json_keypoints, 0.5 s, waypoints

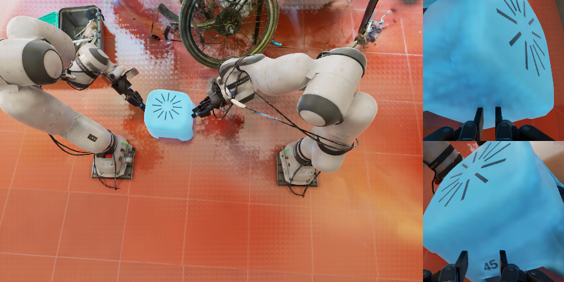R 166 61 134, -32 82 -48, 82 -2 -58, 40. L 180 308 137, -57 -66 -49, -60 -8 79, 18. Camera -228 -28 1201, 23 0 -97, 4 -100 1
{"right": {"points": [204.0, -37.5, 191.5, 140.9, 61.3, 151.9, 190.2, 60.3, 117.0]}, "left": {"points": [248.3, 387.2, 195.8, 168.8, 306.7, 151.5, 191.5, 309.5, 121.6]}}

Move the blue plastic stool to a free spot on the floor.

{"right": {"points": [203.1, -20.0, 188.1, 140.1, 78.8, 148.2, 189.6, 77.6, 113.2]}, "left": {"points": [245.6, 369.5, 192.1, 166.0, 289.2, 147.8, 188.9, 292.2, 117.5]}}
